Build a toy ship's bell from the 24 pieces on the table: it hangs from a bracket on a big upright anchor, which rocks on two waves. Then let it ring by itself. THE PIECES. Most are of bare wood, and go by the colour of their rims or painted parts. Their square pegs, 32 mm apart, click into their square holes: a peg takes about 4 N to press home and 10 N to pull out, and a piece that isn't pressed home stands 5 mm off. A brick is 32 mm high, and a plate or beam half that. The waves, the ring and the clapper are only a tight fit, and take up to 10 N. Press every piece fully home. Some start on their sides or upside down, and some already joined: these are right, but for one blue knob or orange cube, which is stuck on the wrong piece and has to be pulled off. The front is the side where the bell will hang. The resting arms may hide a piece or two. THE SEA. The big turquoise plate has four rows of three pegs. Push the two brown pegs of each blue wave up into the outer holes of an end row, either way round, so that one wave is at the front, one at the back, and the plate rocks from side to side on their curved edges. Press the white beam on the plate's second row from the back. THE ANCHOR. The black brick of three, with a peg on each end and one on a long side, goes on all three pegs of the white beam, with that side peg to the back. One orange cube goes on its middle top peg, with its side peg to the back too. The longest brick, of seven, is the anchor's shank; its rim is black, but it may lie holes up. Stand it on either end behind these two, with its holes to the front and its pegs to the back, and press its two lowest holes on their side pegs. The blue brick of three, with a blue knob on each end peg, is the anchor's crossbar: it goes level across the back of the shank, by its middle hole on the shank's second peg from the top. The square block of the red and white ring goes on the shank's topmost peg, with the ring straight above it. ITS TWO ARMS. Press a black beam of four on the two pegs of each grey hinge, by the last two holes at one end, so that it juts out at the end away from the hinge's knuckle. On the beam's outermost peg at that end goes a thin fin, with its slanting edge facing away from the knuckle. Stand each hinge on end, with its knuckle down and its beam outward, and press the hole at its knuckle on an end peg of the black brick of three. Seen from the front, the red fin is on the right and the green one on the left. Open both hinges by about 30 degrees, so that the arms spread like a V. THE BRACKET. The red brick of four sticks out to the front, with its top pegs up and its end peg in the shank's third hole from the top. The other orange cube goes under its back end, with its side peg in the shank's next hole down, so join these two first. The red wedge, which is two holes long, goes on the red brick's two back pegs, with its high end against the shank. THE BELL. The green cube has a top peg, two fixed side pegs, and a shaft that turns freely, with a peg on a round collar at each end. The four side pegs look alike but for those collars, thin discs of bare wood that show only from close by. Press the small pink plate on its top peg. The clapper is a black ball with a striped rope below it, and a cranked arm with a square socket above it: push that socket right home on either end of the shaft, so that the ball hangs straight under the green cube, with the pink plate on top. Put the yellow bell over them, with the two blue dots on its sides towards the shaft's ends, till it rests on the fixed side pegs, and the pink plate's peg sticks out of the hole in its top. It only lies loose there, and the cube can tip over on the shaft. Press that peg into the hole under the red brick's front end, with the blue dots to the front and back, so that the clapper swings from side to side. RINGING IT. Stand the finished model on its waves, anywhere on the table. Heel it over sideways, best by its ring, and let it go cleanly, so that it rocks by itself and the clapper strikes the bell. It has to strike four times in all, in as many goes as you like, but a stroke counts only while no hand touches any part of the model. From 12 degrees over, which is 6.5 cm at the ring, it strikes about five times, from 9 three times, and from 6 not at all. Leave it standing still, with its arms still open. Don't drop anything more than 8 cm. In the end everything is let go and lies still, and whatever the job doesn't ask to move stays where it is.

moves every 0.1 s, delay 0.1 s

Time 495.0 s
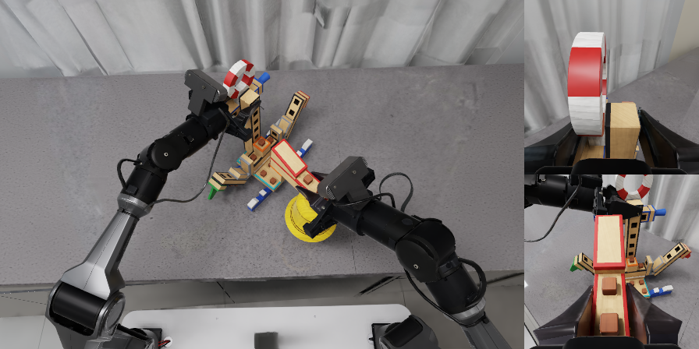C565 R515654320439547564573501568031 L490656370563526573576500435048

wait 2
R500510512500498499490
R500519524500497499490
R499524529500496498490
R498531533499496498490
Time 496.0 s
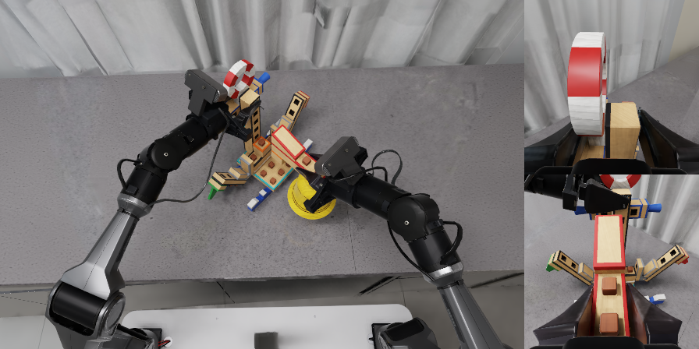C565 R516665335438547562569497572031 L490656370563526573576500435048

R497524522497496502490
R496517512497496502490
R493513507496496503490
R490509504496496503490
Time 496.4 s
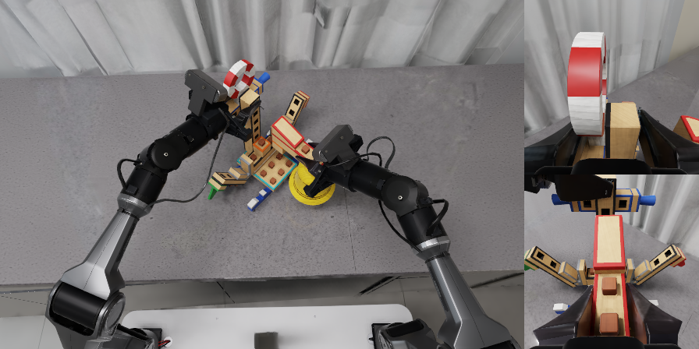C565 R517671345438548562568495573031 L490656370563526573576500435048

R490506500496496503490
R489501498497496504490
R487498496497496504490
R487497494497496504490
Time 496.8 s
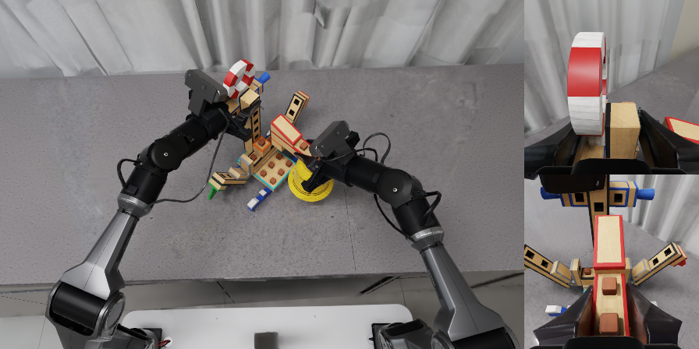C565 R516674348438549562568495573031 L490656370563526573576500435048

R487497494497496504490
R487498494497496504490
R488499494496496504490
R487499494496496504490
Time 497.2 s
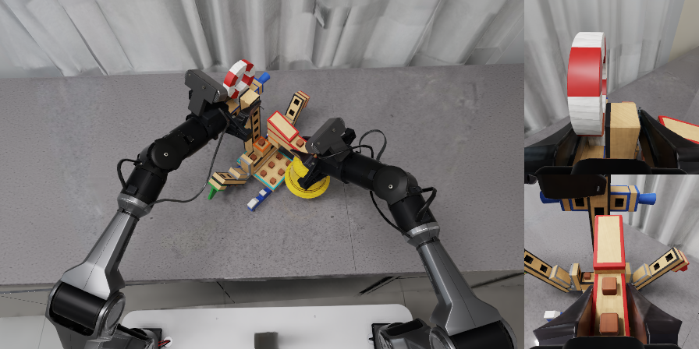C565 R514674350438548562568495573031 L490656370563526573576500435048

R486498494496496504490
R487497493496496504490
R490497491497497503490
R492498490497497503490
